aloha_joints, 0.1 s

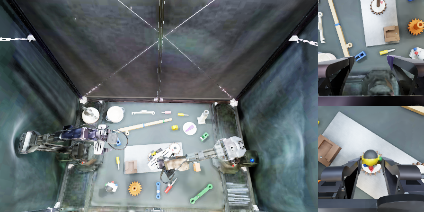R joints 12 16 -2 -29 64 -105, -10 22 151, 38 31 -87, 62 -79 -1, 32. L joints 5 -42 28 1 83 7, 24 266 269, 6 -35 -93, -100 3 -7, 61. Camera -232 12 1256, 45 -1 -90, 1 -100 2
[0.089, -0.729, 0.492, 0.022, 1.446, 0.120, 1.00, 0.210, 0.277, -0.041, -0.510, 1.119, -1.836, 0.52]

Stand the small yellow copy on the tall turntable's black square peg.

[0.089, -0.729, 0.492, 0.022, 1.446, 0.120, 1.00, 0.206, 0.285, -0.026, -0.517, 1.102, -1.823, 0.48]
